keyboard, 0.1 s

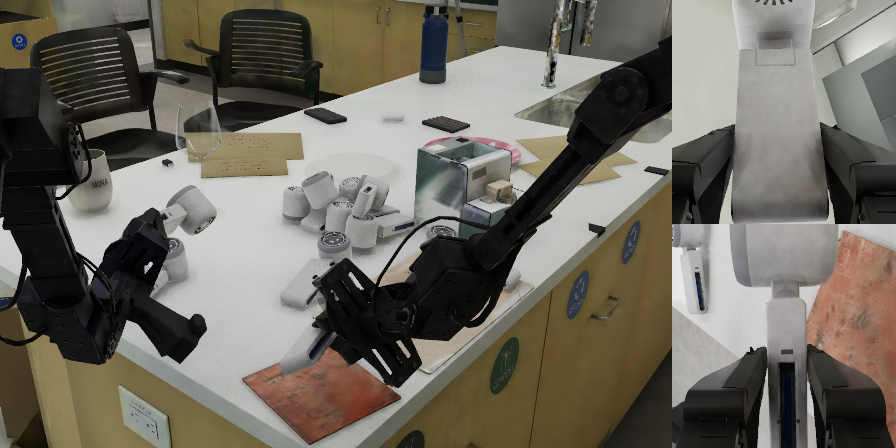R -13 483 732, -44 52 73, 58 79 -22, 21. L -251 406 861, 11 -16 98, -60 78 19, 44. Camera 577, 0 42 91, 100 0 0

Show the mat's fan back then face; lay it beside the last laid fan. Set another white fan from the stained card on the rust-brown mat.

R> x21 L> a4 r2 w3 i4 e1 j8 x44
